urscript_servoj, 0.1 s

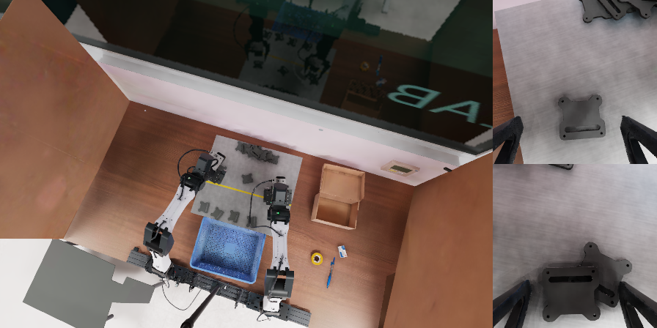R joints 13 114 91 -32 2 -3, 502 -131 144, 56 11 -82, 26 -97 5, 78. L joints -8 115 99 -39 4 6, 516 170 167, 55 -15 -83, -25 -97 1, 85. Camera 228 -86 1475, 25 10 -96, 31 -95 -1
servoj([0.2268, 1.9854, 1.5858, -0.5629, 0.0352, -0.0452]) # right
rq_move(42) # right
servoj([-0.1451, 2.0060, 1.7227, -0.6882, 0.0677, 0.1017]) # left
rq_move(23) # left

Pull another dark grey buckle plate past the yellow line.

servoj([0.2286, 1.9918, 1.5857, -0.5611, 0.0387, -0.0443]) # right
rq_move(41) # right
servoj([-0.1677, 2.0020, 1.6627, -0.6168, 0.0555, 0.0707]) # left
rq_move(22) # left
